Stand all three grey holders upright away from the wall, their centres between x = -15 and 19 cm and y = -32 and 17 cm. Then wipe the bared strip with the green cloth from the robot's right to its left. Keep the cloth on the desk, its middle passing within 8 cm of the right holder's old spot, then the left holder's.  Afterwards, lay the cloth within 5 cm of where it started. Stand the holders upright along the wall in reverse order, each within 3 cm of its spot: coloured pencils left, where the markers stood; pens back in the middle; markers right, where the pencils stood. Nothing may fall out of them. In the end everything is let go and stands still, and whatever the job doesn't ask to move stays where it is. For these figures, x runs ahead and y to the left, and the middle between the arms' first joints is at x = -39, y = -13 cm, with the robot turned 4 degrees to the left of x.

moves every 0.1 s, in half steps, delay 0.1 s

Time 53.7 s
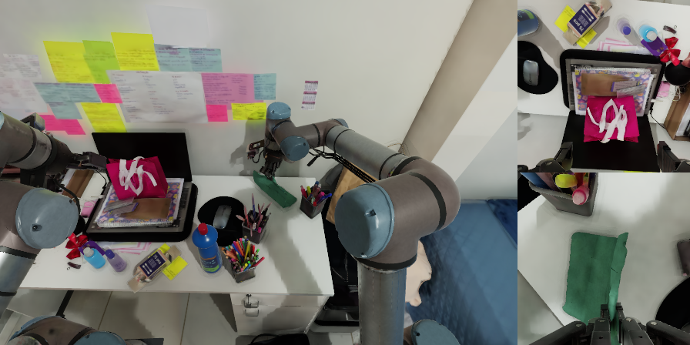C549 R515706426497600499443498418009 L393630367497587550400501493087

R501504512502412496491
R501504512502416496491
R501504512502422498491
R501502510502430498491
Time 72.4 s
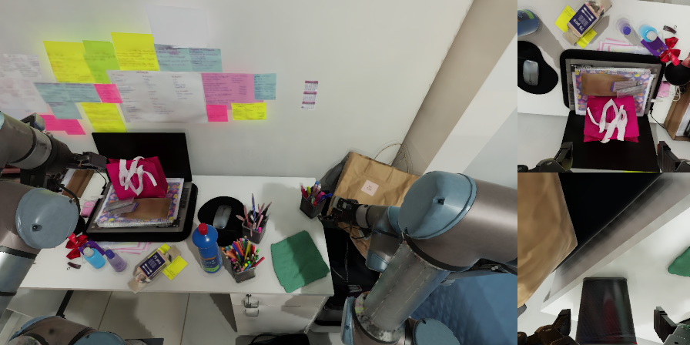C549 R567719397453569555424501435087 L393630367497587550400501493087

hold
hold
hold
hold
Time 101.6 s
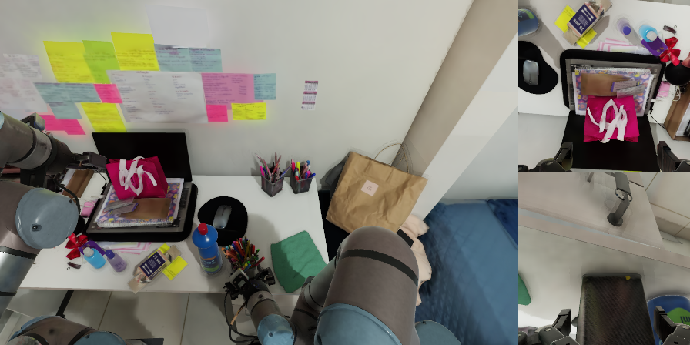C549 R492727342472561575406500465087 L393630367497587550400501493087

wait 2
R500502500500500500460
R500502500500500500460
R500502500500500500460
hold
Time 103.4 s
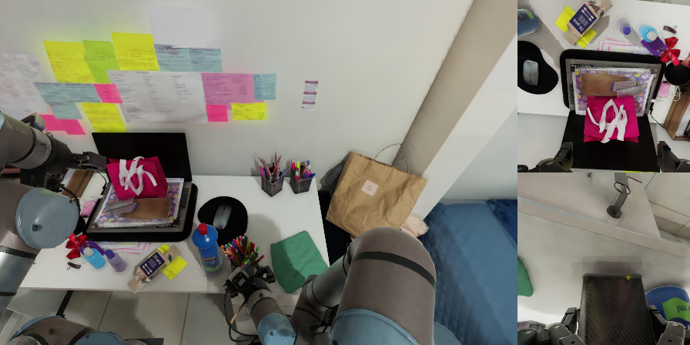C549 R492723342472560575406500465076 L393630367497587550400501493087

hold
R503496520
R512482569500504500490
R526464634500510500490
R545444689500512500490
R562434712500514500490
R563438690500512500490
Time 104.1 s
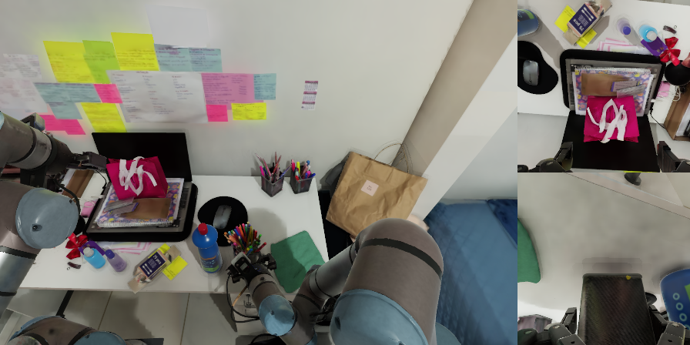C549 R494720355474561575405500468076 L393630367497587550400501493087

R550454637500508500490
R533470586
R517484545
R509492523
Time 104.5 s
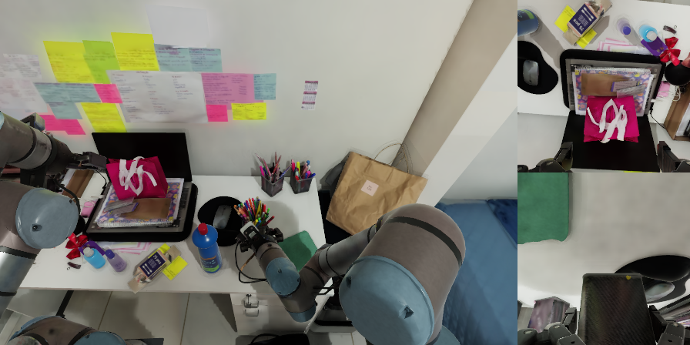C549 R500714373477561576404500472076 L393630367497587550400501493087

R503496512
R502498506
R500498504
hold
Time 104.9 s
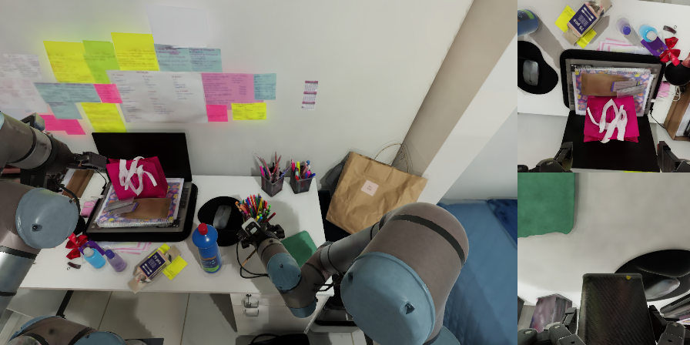C549 R501713375478561576404500472076 L393630367497587550400501493087

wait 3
R495504514500502500490
R481510553500506500490
R463522610500514500490
R452540673500520500490
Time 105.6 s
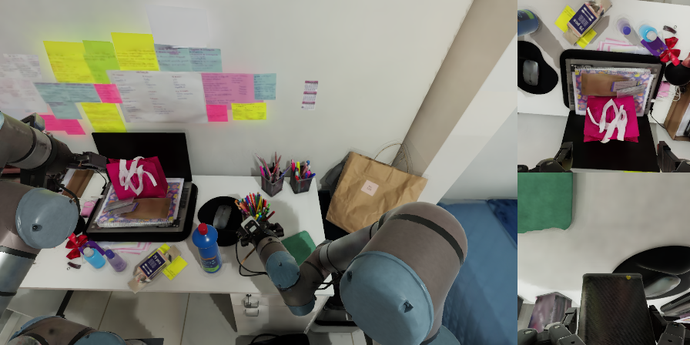C549 R500713378478560577404500473076 L393630367497587550400501493087

R445554727500526500490
R457548690500522500490
R464556706500524500490
R474560707500524500490
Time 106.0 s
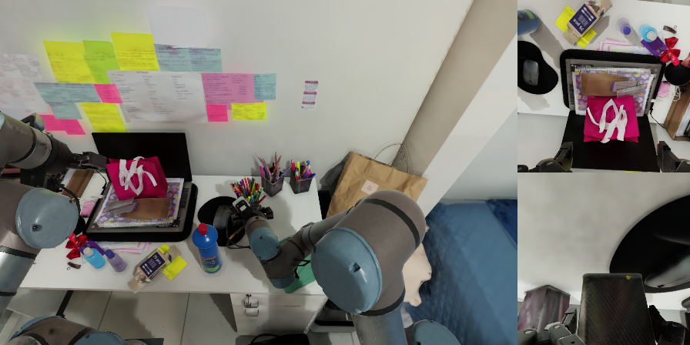C549 R494717400485560578402500481076 L393630367497587550400501493087

R482560701500522500490
R490552670500518500490
R495538618500514500490
R500526570500508500490
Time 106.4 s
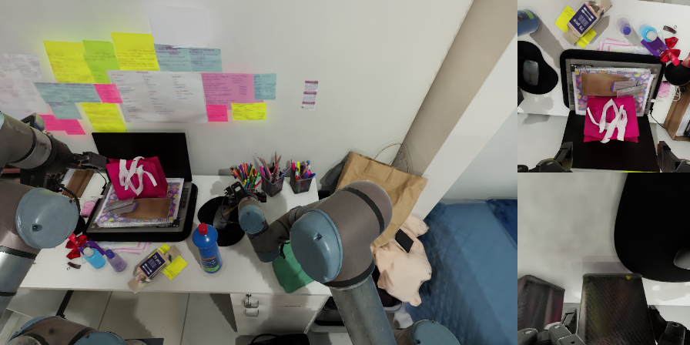C549 R491724423492560580400500490076 L393630367497587550400501493087

R500516536
R501510516
R502508508
R502506504
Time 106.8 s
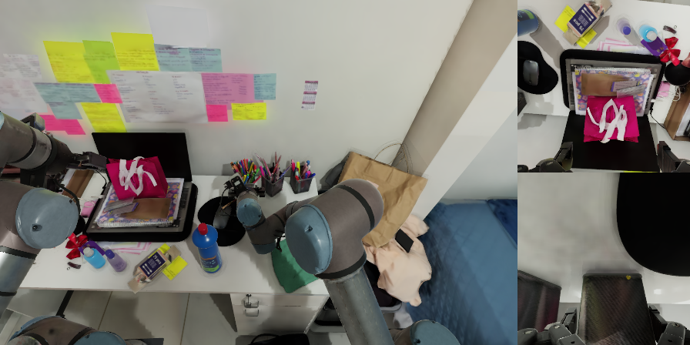C549 R491725429494560580400500493076 L393630367497587550400501493087

R502506502
R502504500
hold
hold
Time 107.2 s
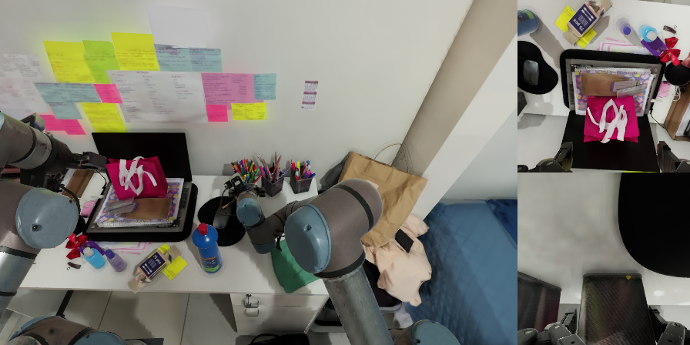C549 R491726430494560580400500493076 L393630367497587550400501493087

hold
hold
R500502498500500500514
R500502498500500500511
R500504500500500500511
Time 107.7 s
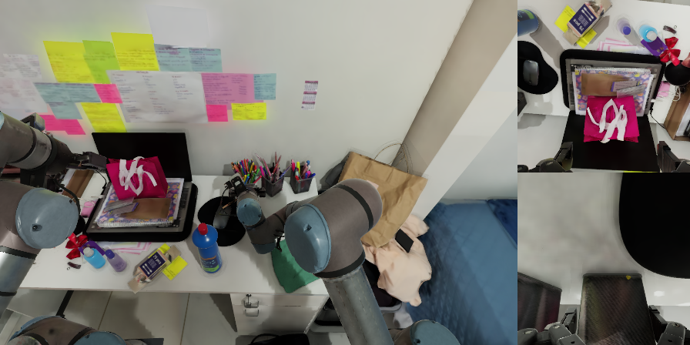C549 R491726430494560580400500493076 L393630367497587550400501493087

R500504500500500500511
R498504500500500500511
R498504500
hold
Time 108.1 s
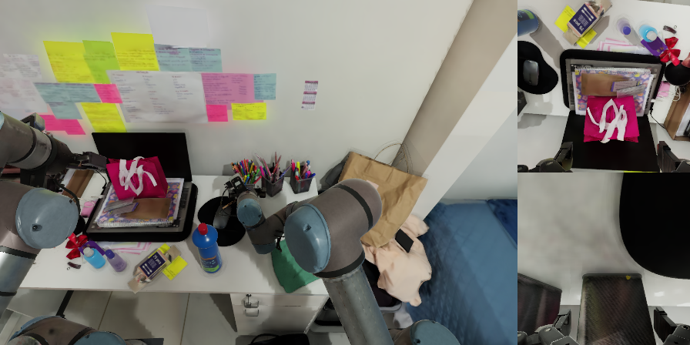C549 R491727430494560580400500493087 L393630367497587550400501493087

hold
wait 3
R500480468
R505446408
R511428376
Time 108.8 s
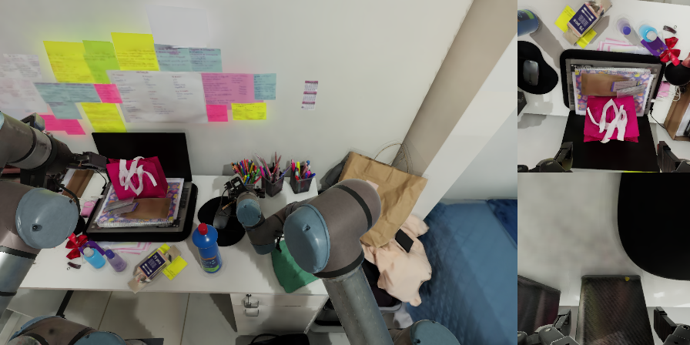C549 R491727429494560580400500493087 L393630367497587550400501493087

R510434390
R509452422
R507472454
R505484478
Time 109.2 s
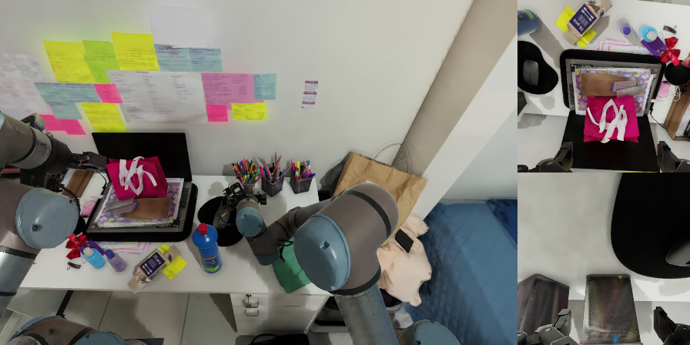C549 R491720417494560580400500493087 L393630367497587550400501493087

R503492488
R502494494
R502496498
hold
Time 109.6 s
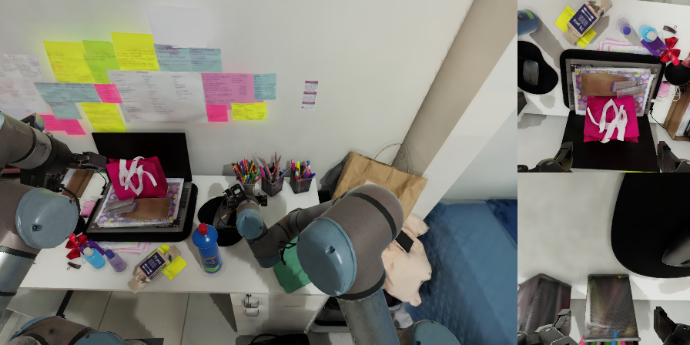C549 R492718414494560580400500493087 L393630367497587550400501493087

hold
hold
hold
hold
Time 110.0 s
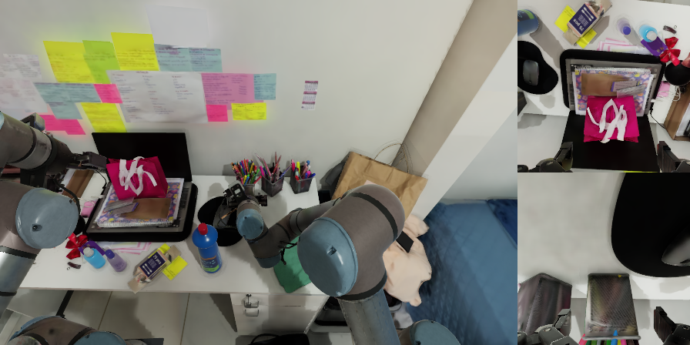C549 R492718414494560580400500493087 L393630367497587550400501493087

hold
hold
hold
hold
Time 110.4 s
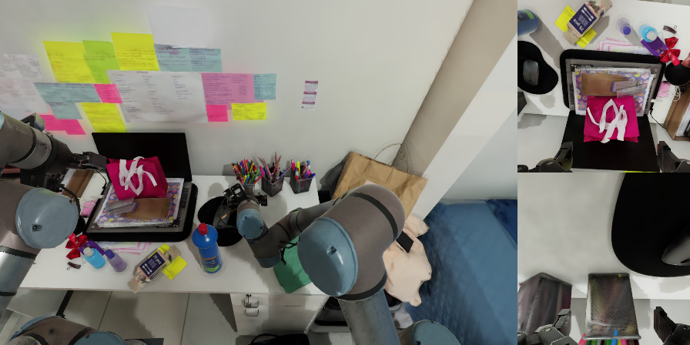C549 R492718414494560580400500493087 L393630367497587550400501493087

hold
hold
hold
hold
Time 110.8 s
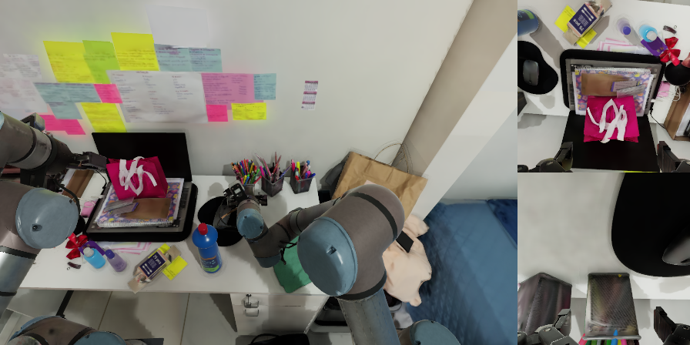C549 R492718415494560580400500493087 L393630367497587550400501493087

hold
hold
hold
hold
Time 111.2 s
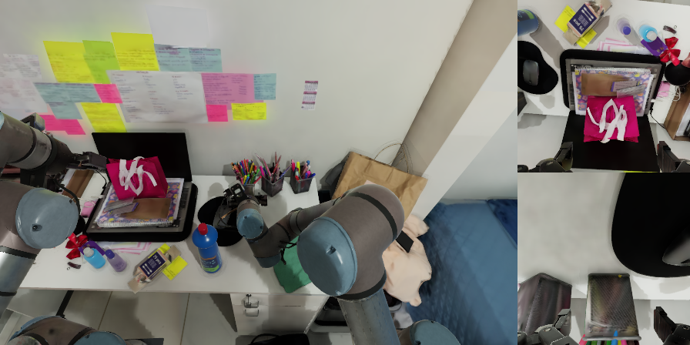C549 R492718415494560580400500493087 L393630367497587550400501493087

done
